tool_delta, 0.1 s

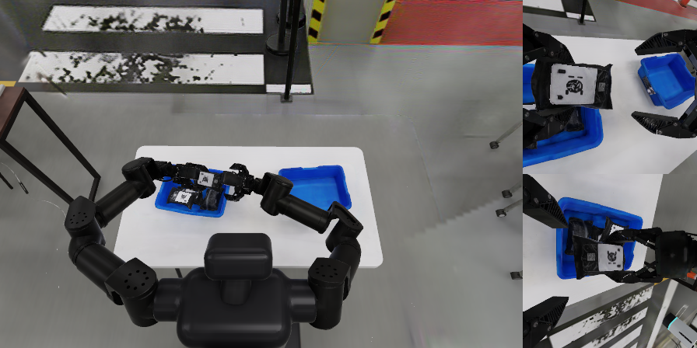R -122 1190 643, -58 68 44, 19 -41 89, 104. L -218 1216 663, 56 79 25, -16 39 -91, 64. Camera 1411, 2 87 50, 100 -2 0

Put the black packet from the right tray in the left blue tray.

R494497502501499501500 L503497498501501500460
